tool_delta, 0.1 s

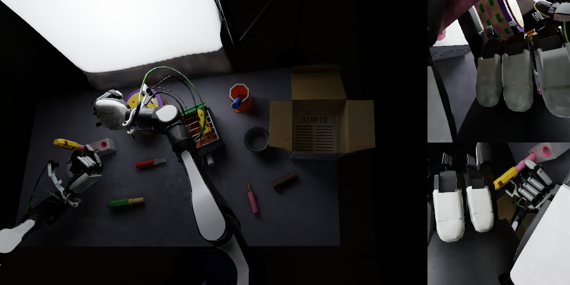R -432 699 292, -42 89 18, 91 41 9, 89, tips 35 131 69, 39 14 77, 22 73 5, 37 71 -9, 48 71 -25. L -623 786 179, -15 58 80, 98 -4 21, 16, tips 45 -91 68, 44 -48 71, 22 -72 11, 34 -72 -3, 47 -70 -18. Camera 867, -19 96 22, 98 20 0

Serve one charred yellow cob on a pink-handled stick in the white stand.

R500500500500500500504t500500500i500500500 L497500501501498501484t500500500
